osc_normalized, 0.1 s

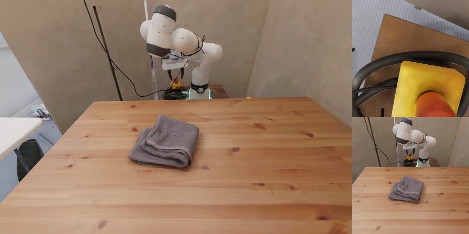R -217 -154 107, 19 7 -98, -30 95 1, 80. Camera 1018 -166 587, -82 -1 -57, 2 100 -4

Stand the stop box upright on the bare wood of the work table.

[0.000, 0.000, 0.000, 0.000, 0.000, 0.000, -1.00]
